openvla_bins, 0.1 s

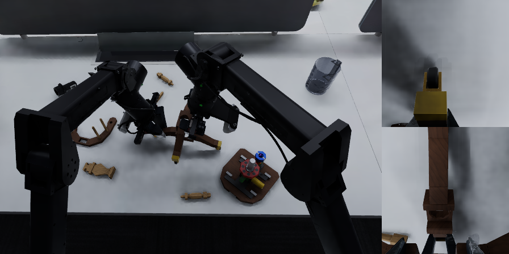R 1 -11 711, -22 48 85, -23 82 -52, 52. L -81 15 789, 49 56 67, 24 -82 52, 18. Camera 707, -3 -54 -84

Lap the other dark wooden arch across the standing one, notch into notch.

128 130 130 128 127 129 30 128 128 129 128 128 128 0
